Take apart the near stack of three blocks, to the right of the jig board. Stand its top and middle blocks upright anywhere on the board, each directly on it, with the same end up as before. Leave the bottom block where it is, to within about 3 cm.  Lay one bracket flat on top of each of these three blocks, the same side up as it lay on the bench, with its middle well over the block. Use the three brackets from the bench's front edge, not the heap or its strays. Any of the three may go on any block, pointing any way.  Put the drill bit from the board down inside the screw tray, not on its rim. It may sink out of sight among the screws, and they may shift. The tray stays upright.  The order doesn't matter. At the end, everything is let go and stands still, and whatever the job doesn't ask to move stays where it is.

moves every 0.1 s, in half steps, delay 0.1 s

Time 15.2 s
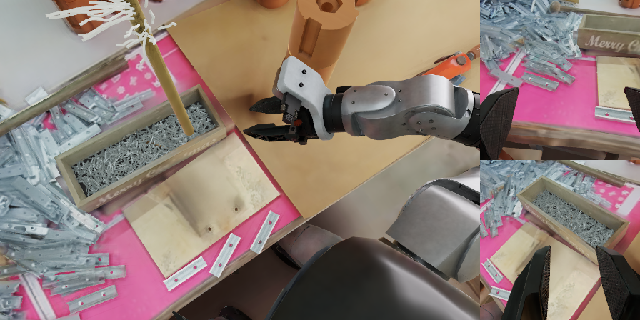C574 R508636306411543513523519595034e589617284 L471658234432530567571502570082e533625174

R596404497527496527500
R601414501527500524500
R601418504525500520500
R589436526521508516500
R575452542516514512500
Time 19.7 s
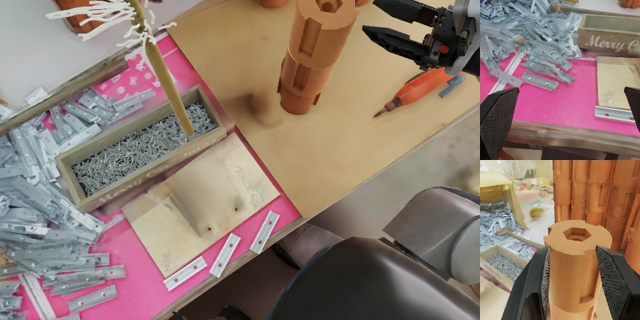C574 R539611327409504541541501591034e594620267 L471658234432530567571502570082e533625174

R486534519500502497540
R475550526500502497533
R472552526500500497514
R478538518498500496505
R477532517
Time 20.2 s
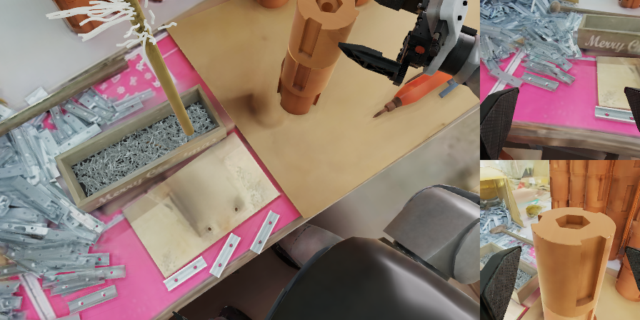C574 R535618332409504542542501591081e592624270 L471658234432530567571502570082e533625174

R474524514
R478518513
R479514511
R481510510
R479508508
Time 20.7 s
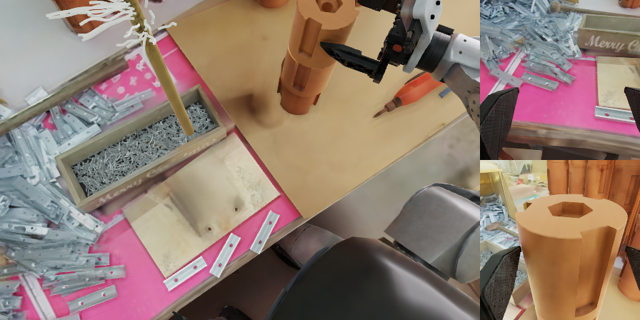C574 R530622335409505542542502591081e590626273 L471658234432530567571502570082e533625174

R485506505
R486506506
R486506506
R483506507
R483506507
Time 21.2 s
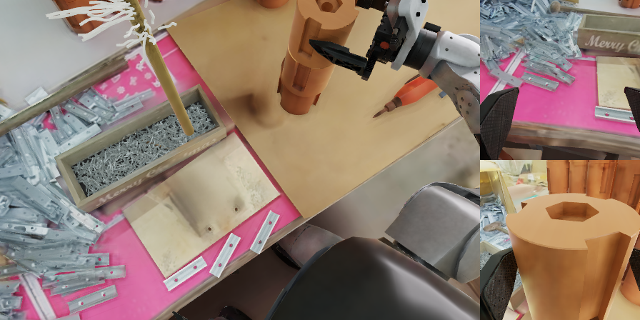C574 R527623336409506542542502591081e589627276 L471658234432530567571502570082e533625174

R489504504
R493502502
hold
hold
hold
hold
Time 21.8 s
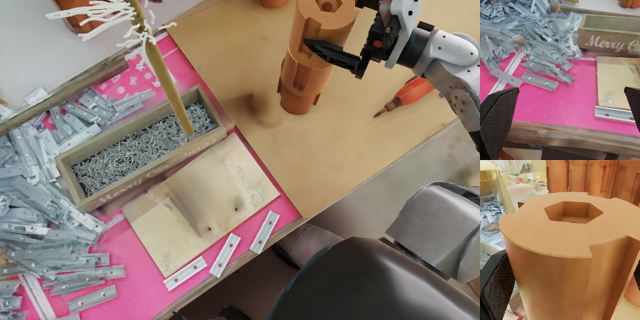C574 R526623337410506542542502591081e588627277 L471658234432530567571502570082e533625174

hold
hold
R500500500501500501480
R500500500500500500480
R500500500500500500484
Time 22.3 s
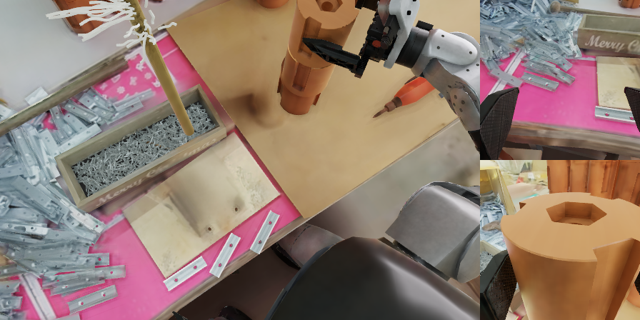C574 R526623336409506542542501591078e589627277 L471658234432530567571502570082e533625174

R501500501500500500484
R503500500500500500484
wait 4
R500478500
R500456497
R475454477500496503490
R448460459503490505490
R438472453503486505490
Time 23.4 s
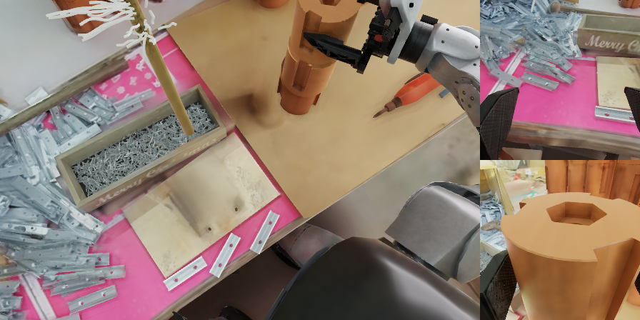C574 R523619334409509541542501591078e589625278 L471658234432530567571502570082e533625174

R432484450502486504490
R432490447502486504490
R426494442502486504490
R448494459502490504490
R449502458500490503490
